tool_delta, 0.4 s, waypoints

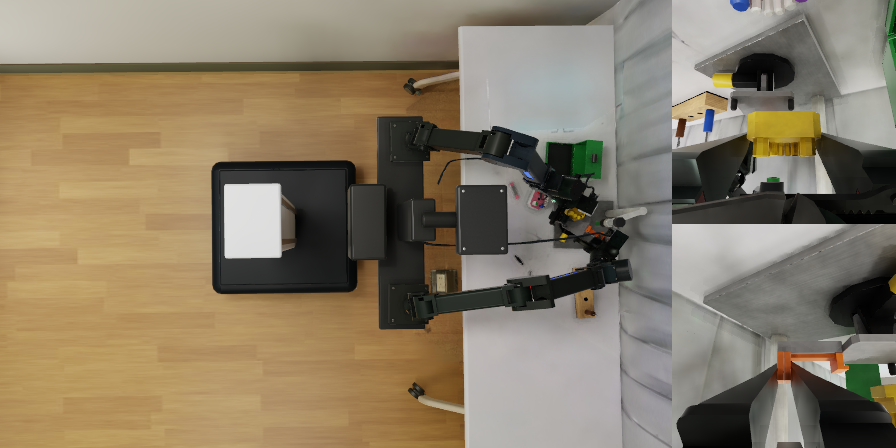R 854 1905 -1, 36 71 60, -86 0 52, 10. L 766 1877 85, 68 62 -39, 50 0 86, 64. Camera 1983, 2 100 2, 100 -2 0

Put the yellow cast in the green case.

R500500500500500500490 L600592414466499473485
